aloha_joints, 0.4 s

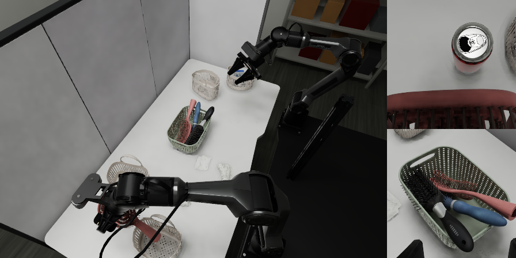R joints 3 65 -55 50 50 -75, 287 -184 291, 58 60 -56, 76 -64 10, 50. L joints 25 102 -99 -11 65 24, 425 450 270, 48 5 -88, 3 -100 -4, 71. Camera 137 558 897, 25 -56 -79, -91 -41 0
[0.441, 1.772, -1.727, -0.184, 1.128, 0.423, 0.72, 0.047, 1.132, -0.967, 0.875, 0.864, -1.308, 0.50]

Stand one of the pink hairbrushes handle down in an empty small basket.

[0.431, 1.745, -1.645, -0.161, 1.115, 0.415, 0.31, 0.047, 1.132, -0.967, 0.875, 0.864, -1.308, 0.50]
